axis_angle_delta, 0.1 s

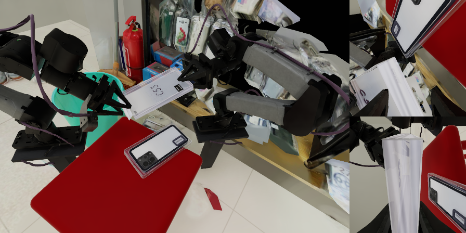R 11 -129 532, -27 93 -24, 6 -23 -97, 22. L -47 52 493, -14 -79 -60, 24 56 -79, 41. Camera -415 2 861, 65 -18 -74, -18 -98 9

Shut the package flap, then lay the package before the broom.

right position: 0.0 0.1 0.4; rotation: 0.90 -0.27 0.35 1.8; gripper: 1.6
left position: 0.1 0.5 -1.0; rotation: 0.99 -0.17 0.00 2.1; gripper: 4.0
